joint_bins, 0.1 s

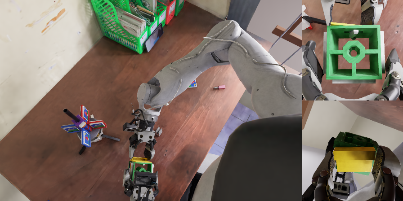R joints -28 -33 -6 -94 88 23 39, 296 -69 109, -10 92 -38, -81 -30 -50, 65. L joints 69 -44 -25 -121 76 -5 -24, 271 -22 118, 38 -76 -53, -93 -28 -25, 102. Camera 229 -14 903, 12 -34 -93, -94 -34 0

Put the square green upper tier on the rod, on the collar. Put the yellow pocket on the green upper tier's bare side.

129 128 128 128 135 136 124 52 128 128 128 129 128 127 130 130
